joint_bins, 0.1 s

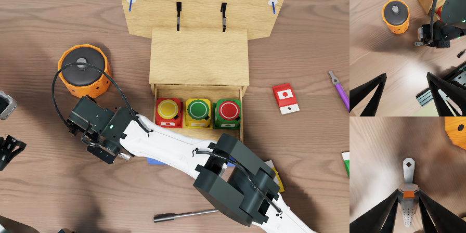R joints 61 137 107 -39 -1 -1, 272 223 34, 17 33 -93, 88 -48 -1, 36. L joints 44 83 75 -77 24 78, 231 386 216, 35 -24 -91, -55 -83 0, 82. Camera 11 34 915, 35 2 -94, 1 -100 -2

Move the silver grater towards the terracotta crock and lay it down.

128 129 127 130 128 128 0 128 128 128 128 128 128 230
